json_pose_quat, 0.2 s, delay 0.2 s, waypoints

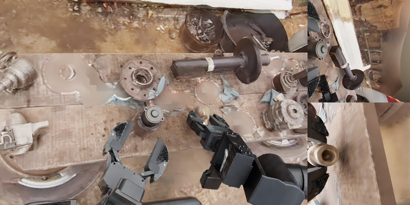R 370 -181 34, 72 -13 -68, 18 98 1, 46. L 292 44 162, 83 -53 -18, -55 -83 -4, 67. Camera 149 197 713, 35 -29 -89, -11 -96 27
{"right": {"position": [0.370, -0.181, 0.034], "rotation": [0.398, 0.088, 0.913, -0.030], "gripper": 0.046}, "left": {"position": [0.292, 0.044, 0.162], "rotation": [0.168, 0.732, -0.233, 0.618], "gripper": 0.067}}

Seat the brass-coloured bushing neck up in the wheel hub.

{"right": {"position": [0.372, -0.182, 0.046], "rotation": [0.399, 0.089, 0.912, -0.030], "gripper": 0.000}, "left": {"position": [0.291, 0.044, 0.162], "rotation": [0.165, 0.735, -0.234, 0.615], "gripper": 0.068}}
